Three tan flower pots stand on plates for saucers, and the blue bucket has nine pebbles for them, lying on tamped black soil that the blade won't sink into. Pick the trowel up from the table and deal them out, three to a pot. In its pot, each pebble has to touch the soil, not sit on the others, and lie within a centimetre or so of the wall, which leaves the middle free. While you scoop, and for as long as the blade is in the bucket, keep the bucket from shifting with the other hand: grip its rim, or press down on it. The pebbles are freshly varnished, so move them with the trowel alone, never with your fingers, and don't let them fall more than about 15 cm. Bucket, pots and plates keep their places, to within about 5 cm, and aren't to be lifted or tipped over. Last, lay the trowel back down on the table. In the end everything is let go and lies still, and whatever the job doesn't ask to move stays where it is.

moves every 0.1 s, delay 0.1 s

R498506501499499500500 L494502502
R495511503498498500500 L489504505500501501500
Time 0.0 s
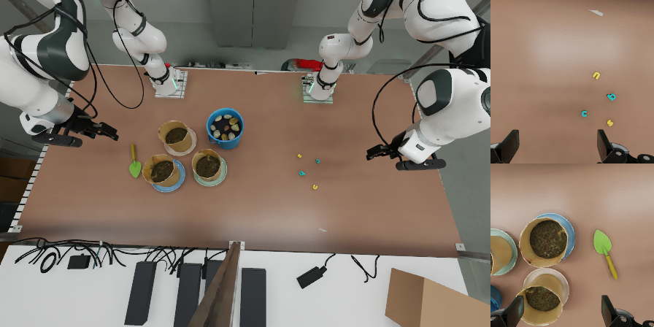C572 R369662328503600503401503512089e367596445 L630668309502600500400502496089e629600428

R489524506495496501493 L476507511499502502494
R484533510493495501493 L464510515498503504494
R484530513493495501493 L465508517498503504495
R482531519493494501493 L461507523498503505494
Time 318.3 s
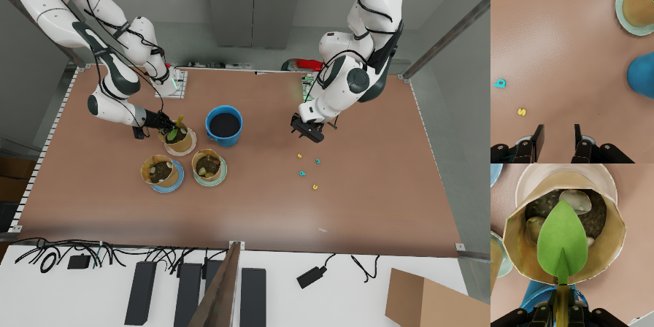C572 R411715372551583523465495594017e328605452 L560688347479598505417480552038e621593449

R497498496
R497499496
R497499496
R497499497
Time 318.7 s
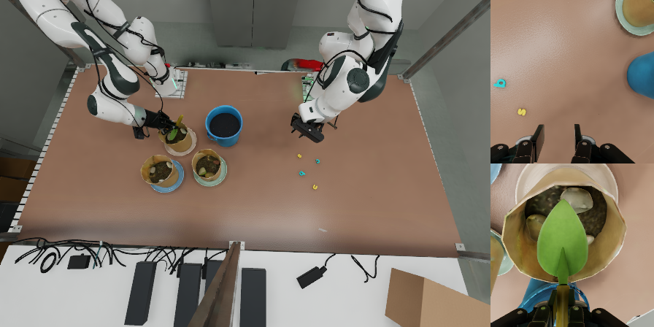C572 R411714372552582523466496594017e327606452 L560688347479598505417480552038e621593449

R497499497
R498499498
R498499498
R498500499
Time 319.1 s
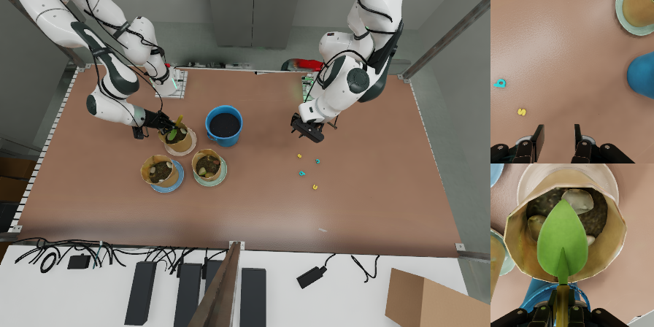C572 R411714371552582522466496594017e327605452 L560688347479598505417480552038e621593449

R498501499
R498501499
R498501499
R498501499
R498501499
R496501499502500500490
R494501499503501498490
R490501498505502492490
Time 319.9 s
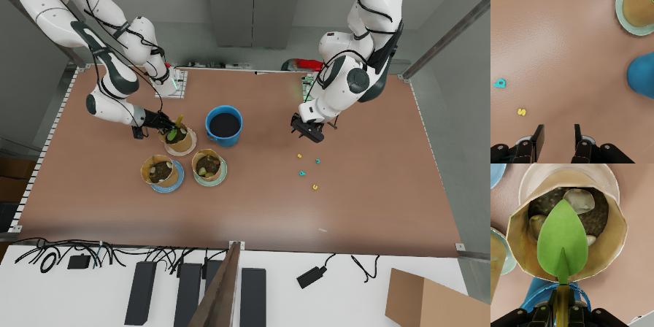C572 R411714371552583522466496594017e327605453 L560688347479598505417480552038e621593449

R488500498507503487490
R489499499508503483490
R493496500508503479490
R502493502507502481490
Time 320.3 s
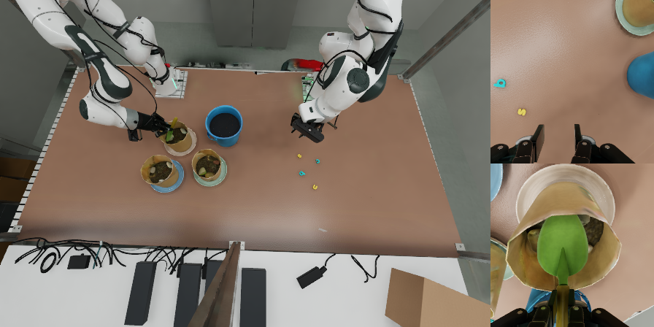C572 R404716369557579523469494595017e325607452 L560688347479598505417480552038e621593449

R508492503505502483490
R512492504504501487490
R514493504503500490490
R514493505503499491490
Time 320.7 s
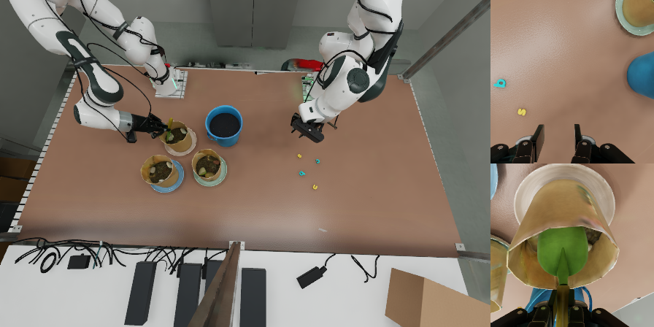C572 R402715369564573524471494596017e319611452 L560688347479598505417480552038e621593449

R513494505503499492490
R514494505503499493490
R515494504502499493490
R515494503502500495490
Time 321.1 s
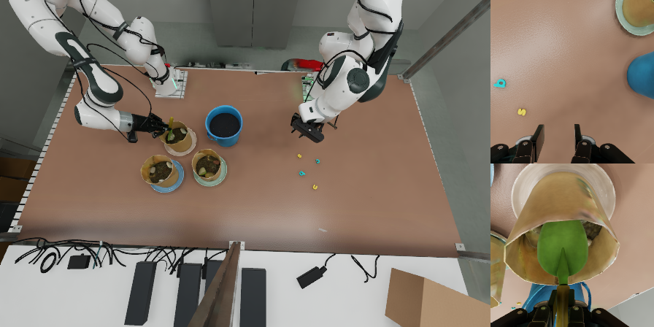C572 R404715370566571525470494595017e318612452 L560688347479598505417480552038e621593449

R516493503501500496490
R519486504501500500490
R523479505500501503490
R528469505499501508490
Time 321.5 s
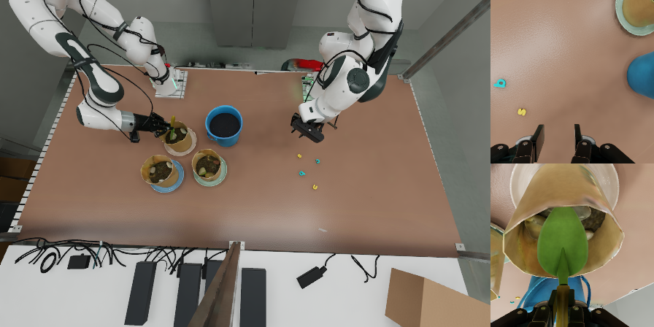C572 R407712370567569526469495595017e317612452 L560688347479598505417480552038e621593449

R528464505499502512490
R527470499498506516490
R525479492497509521490
R525491481496512524490
